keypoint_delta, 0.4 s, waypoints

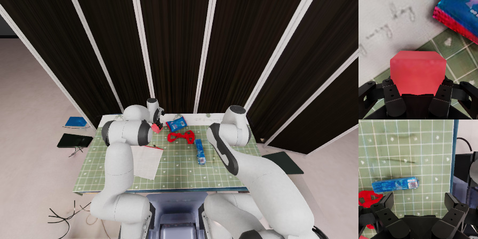R 256 783 418, -3 100 -2, -1 -2 -100, 85. L -184 1041 747, 0 100 0, 84 0 -53, 56. Camera 1080, 1 78 63, 100 -2 0

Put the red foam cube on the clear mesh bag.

L500433495466500521535501477
